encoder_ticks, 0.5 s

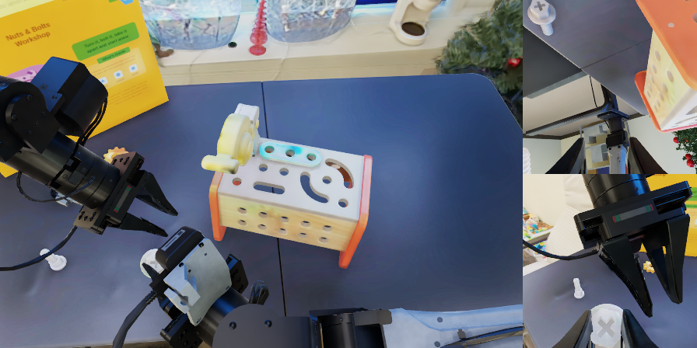R joints 83 118 85 20 38 9, 170 167 230, 70 70 -18, 70 -71 -2, 21. L joints -24 95 84 -74 40 -85, 243 173 197, -19 -62 -76, 87 -46 15, 28. Camera 15 71 631, 55 -8 -83, -12 -99 1
2997,3386,3013,2274,2476,2155,21,1772,3128,3004,1211,2501,1081,28

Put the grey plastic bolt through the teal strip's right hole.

3026,3305,3108,2098,2435,2185,8,1713,3130,2923,1260,2380,1053,29
